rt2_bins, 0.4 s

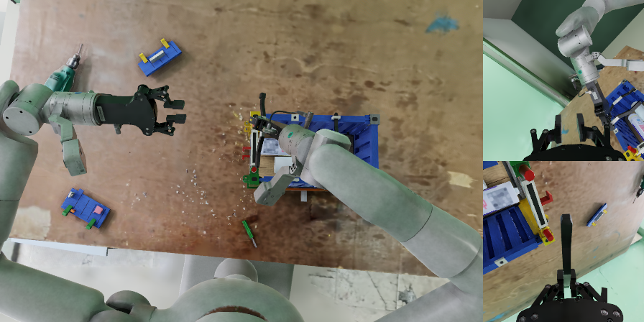R 454 15 319, 36 41 -84, -1 90 43, 8. L 407 169 498, 13 -99 4, -66 -12 -74, 21. Camera 265 32 1150, 12 2 -99, 16 -99 0

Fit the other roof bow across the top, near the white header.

0 133 100 101 90 104 132 255 128 128 128 128 128 128 177
